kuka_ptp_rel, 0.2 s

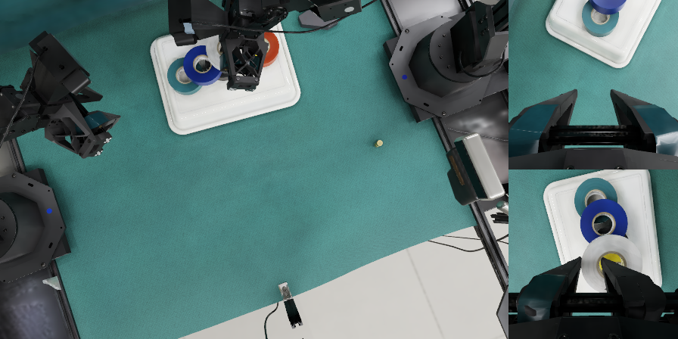R joints -17 5 19 0 43 3, 126 -47 131, 11 34 -93, 95 -30 0, 24. L joints 22 -24 49 -2 33 2, 117 179 147, 19 -47 -86, -93 -37 0, 44. Camera -124 -6 719, 9 -3 -100, -36 -93 0

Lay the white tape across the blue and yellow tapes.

R: PTP_REL {A1 -0.09, A2 -0.01, A3 0.11, A4 0.04, A5 -0.12, A6 -0.11}
R: GRIP(0.0)
L: PTP_REL {A1 -0.12, A2 -0.03, A3 -0.03, A4 0.11, A5 0.06, A6 -0.19}
L: GRIP(43.9)
